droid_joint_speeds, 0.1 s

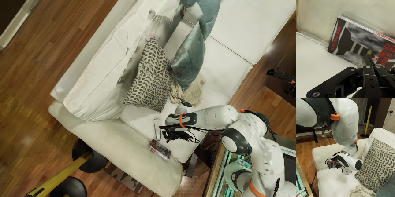R joints -55 65 25 -116 30 142 12, 417 -34 269, 3 79 -61, 98 9 17, 0. Camera 612 -204 1658, 2 -5 -100, -95 -32 0

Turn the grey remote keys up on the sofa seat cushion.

[0.36, -0.24, -0.04, -0.14, -0.04, 0.39, 0.22, 0.55]
